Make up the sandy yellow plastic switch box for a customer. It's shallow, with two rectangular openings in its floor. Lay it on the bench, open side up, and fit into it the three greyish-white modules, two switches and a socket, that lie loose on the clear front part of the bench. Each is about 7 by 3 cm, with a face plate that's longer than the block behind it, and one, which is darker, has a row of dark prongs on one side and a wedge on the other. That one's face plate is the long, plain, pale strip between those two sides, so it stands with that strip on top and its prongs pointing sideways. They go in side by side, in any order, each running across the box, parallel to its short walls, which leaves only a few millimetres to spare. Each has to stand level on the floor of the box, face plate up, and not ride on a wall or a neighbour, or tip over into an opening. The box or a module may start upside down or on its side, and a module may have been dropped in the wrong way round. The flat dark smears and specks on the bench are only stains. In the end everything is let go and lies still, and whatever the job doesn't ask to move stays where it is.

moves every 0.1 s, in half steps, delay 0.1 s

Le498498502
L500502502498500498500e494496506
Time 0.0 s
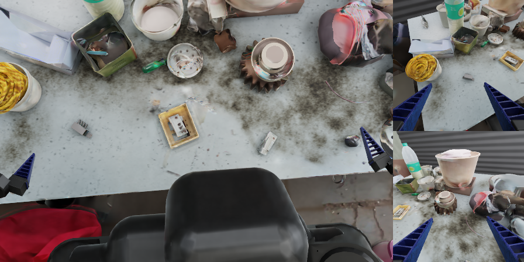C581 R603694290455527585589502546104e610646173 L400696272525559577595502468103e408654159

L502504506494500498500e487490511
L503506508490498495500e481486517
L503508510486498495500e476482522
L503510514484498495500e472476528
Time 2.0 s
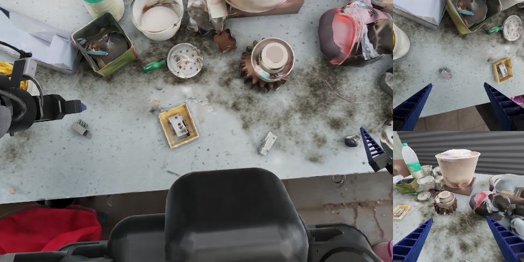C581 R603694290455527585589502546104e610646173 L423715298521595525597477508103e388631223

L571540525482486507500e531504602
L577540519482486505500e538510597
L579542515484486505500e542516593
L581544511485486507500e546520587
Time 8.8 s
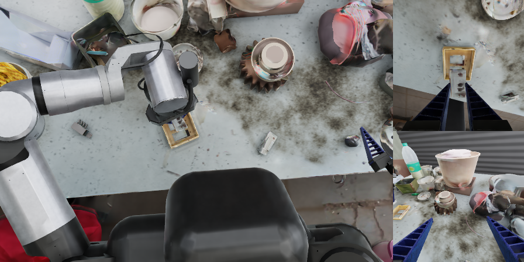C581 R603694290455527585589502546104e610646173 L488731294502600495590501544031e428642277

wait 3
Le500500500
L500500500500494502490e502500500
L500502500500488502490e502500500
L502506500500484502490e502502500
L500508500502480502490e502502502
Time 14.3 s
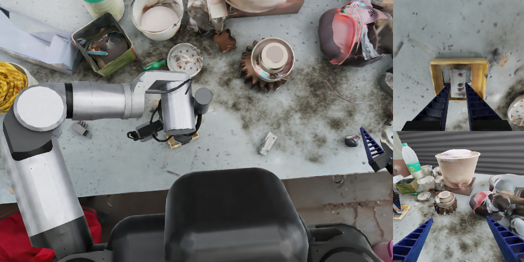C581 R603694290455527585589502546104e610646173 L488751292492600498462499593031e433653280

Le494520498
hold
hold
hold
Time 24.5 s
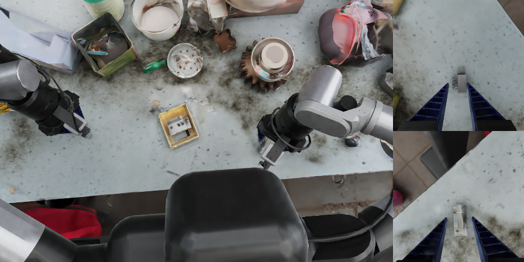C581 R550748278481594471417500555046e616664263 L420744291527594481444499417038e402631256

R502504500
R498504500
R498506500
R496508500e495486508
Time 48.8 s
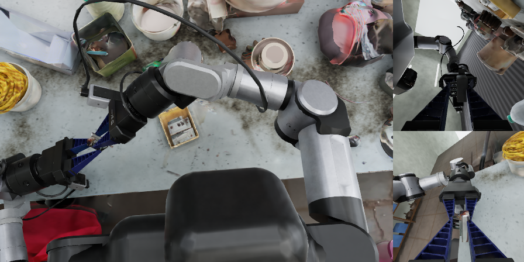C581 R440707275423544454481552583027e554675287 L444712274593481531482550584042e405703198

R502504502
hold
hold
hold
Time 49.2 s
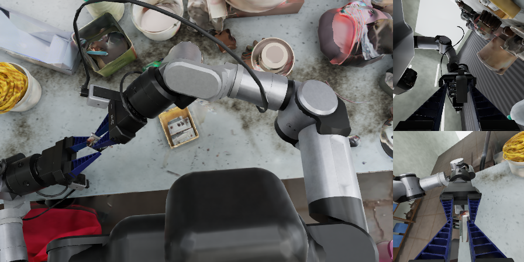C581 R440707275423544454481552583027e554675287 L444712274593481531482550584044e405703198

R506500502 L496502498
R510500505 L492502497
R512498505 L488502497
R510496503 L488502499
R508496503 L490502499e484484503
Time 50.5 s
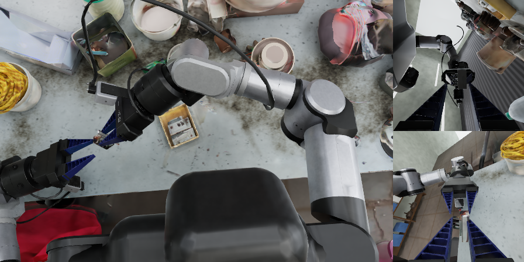C581 R444707277423545454481552583027e558675287 L441712272593480531482550585044e402700199

R508498503 L492506497
R508496503 L492504499
R506498502 L494502500
R504498502
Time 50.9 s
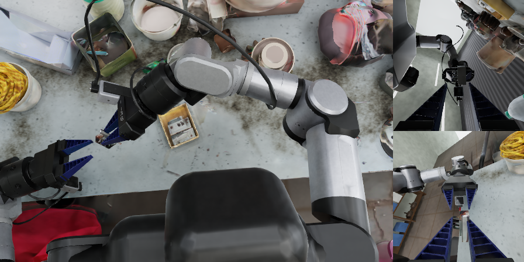C581 R445707277423545454481552583027e559675287 L439713272593481531482550585044e400698199

hold
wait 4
R505516492507496492490e496492502
R519558479522484477490e482478507
R546608475543470459490e465460510
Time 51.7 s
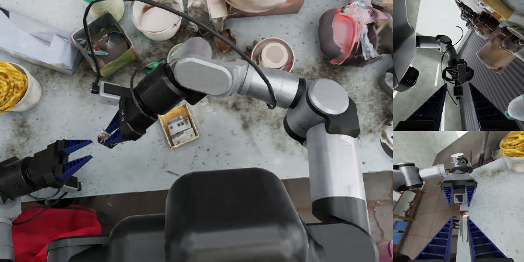C581 R448712276428553455481548586027e557671288 L439713272593481531482550584044e400698199

R575636491560462444490e449446509
R602636527571458435490e443436506
R617612572577460433490e442434500
R613572602574468439490e448438497
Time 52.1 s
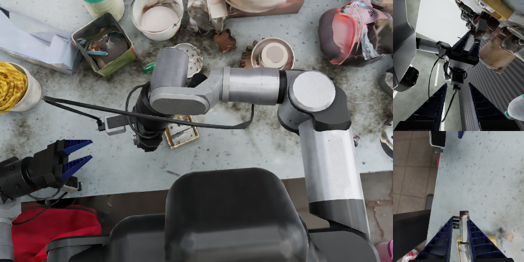C581 R465736281466590473472518594027e550662289 L439713272593481531482550584044e400698199

R592532600561476452490e458450493
R556508568538486470490e472468494
R518502525515494489490e486488497
hold
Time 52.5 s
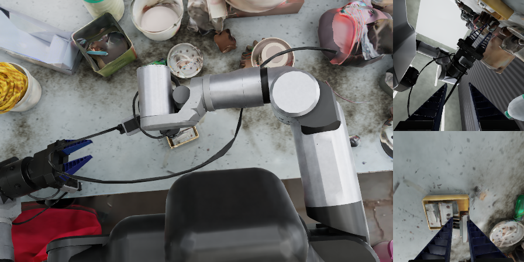C581 R481742298496600505461494592027e543654288 L439713272593481531482550584044e400698199

R496502496
R496502496
R496502496
R496502498
hold
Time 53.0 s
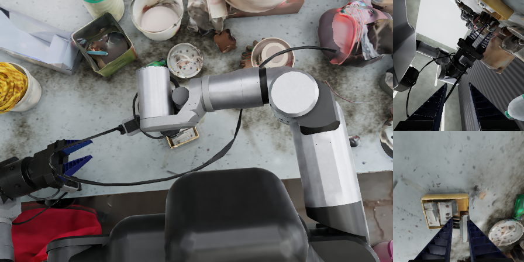C581 R481743298496600506460493592027e543653288 L439713272593481531482550584044e400698199

hold
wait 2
R500506500
R500512500
R500516500
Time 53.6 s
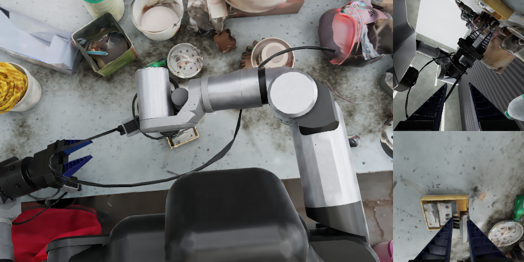C581 R481743298496600506460493591027e542653288 L439713272593481531482550584044e400698199

R500512500e490482497
R502510498e488476497
R504508504
R502510500
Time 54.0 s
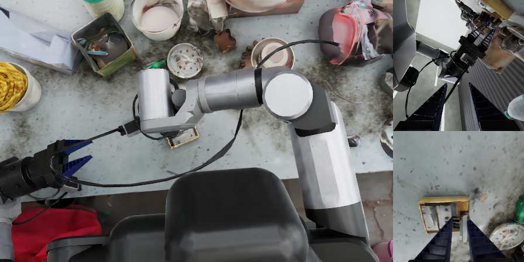C581 R481746298496600506460493591027e541651288 L439713272593481531482550584044e400698199

R500510498
R500510498
R502510498
R500508498e492492497
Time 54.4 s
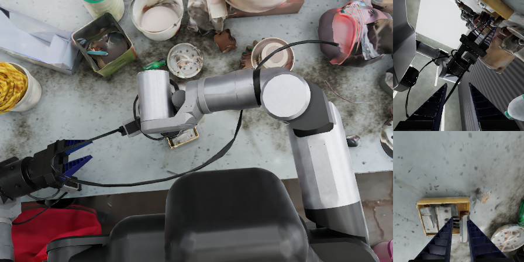C581 R481747298496600506460493591027e541652288 L439713272593481531482550584044e400698199

R502508498e492492497
R502506500
R502506500
R500508500
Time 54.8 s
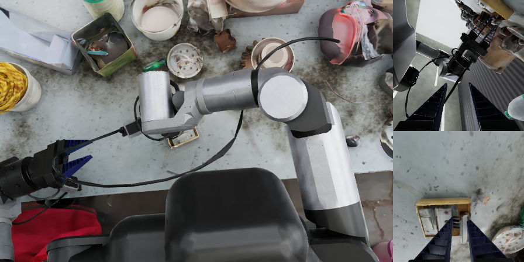C581 R481749298496600506460493591027e540651287 L439713272593481531482550584044e400698199

R500508500
R500508498
R500508498
R502508498
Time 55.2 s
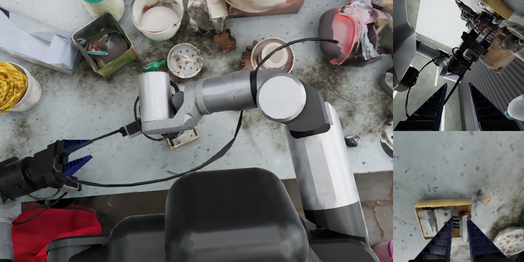C581 R481750298496600506460493591027e540652287 L439713272593481531482550584044e400698199

R502506500
R500504500
hold
hold
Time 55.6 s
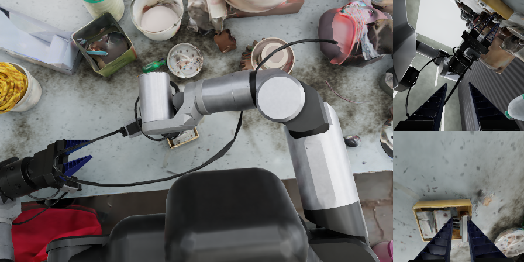C581 R481751298496600506460493592027e540652287 L439713272593481531482550584044e400698199

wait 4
R500500500500502500514
R500500500500502500505
hold
hold
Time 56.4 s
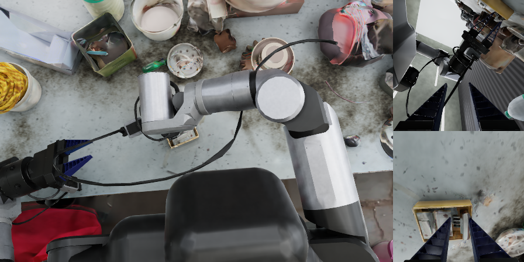C581 R481751298496600506461493592034e539653287 L439713272593481531482550584044e400698199

hold
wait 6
R500488500
R500476500
R500468500
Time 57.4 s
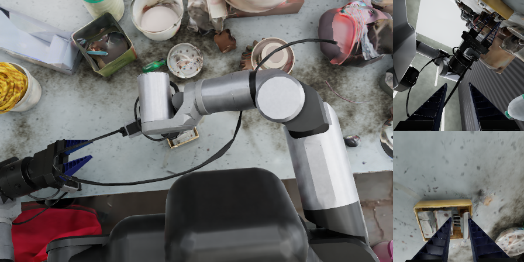C581 R481750297497600506461493592032e539652287 L439713272593481531482550584044e400698199

R504466506
R502466504
R502468504
R502470504
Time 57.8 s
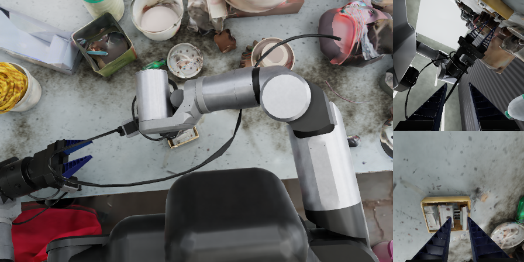C581 R481744297497600506461493592032e540648287 L439713272593481531482550584044e400698199

R502468506e502468498
R502466506e502464496
R503466508
R504468506
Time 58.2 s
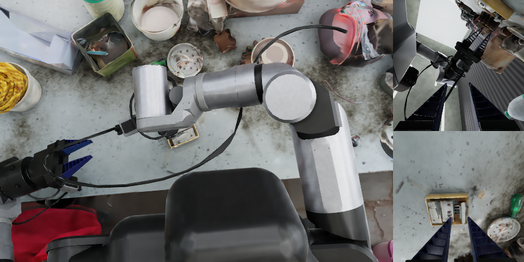C581 R481738297496600506461494592032e540643287 L439713272593481531482550584044e400698199

R502468504
R502480506
R502492504
R504496504
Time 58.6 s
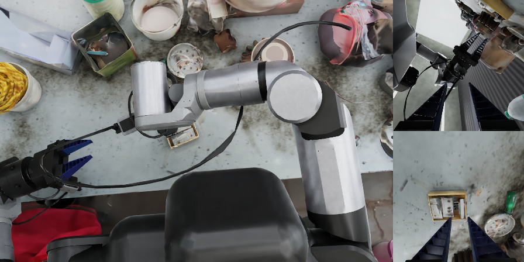C581 R481734297496600506461493592032e541641287 L439713272593481531482550584044e400698199

R504496504
R504496504
R504496504
R502498502
R500498502
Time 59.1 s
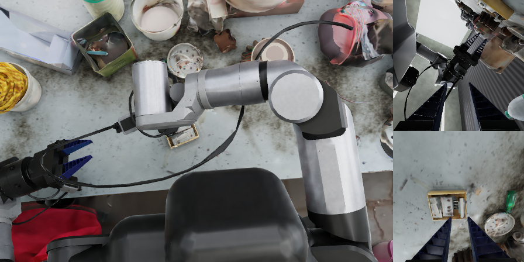C581 R481734298496600506461493592032e541641287 L439713272593481531482550584044e400698199

hold
hold
hold
hold
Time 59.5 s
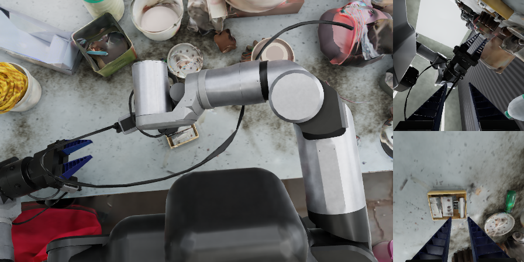C581 R481733298496600506461493592032e541640287 L439713272593481531482550584044e400698199

hold
hold
hold
hold
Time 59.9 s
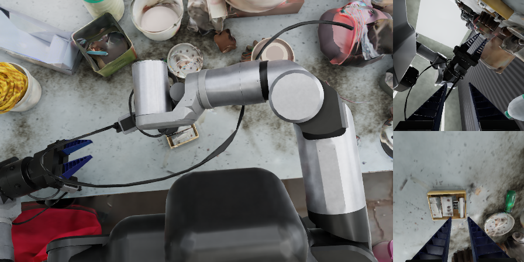C581 R481733298496600506461493592032e541640287 L439713272593481531482550584044e400698199

hold
hold
hold
hold
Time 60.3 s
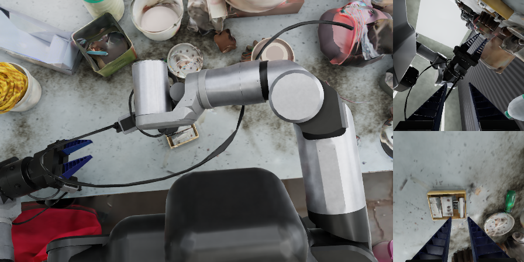C581 R481733298496600506461493592032e541640287 L439713272593481531482550584044e400698199

done
